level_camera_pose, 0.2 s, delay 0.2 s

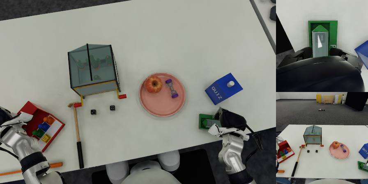R 319 728 96, -16 99 4, 14 -2 99, 37, tips -20 61 131, -21 104 125, -47 35 52. L -460 659 95, -10 98 18, -69 -20 69, 73, tips 23 39 134, 23 120 133, 49 36 55. Camera 755, 0 95 30, 100 0 0
R580682274484599504514498599037t500500500i500500500m500500500 L385665274490598518431480569073t500500500i500500500m500500500

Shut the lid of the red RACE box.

R580682274484599503513499599042 L390666274488598517432479570080
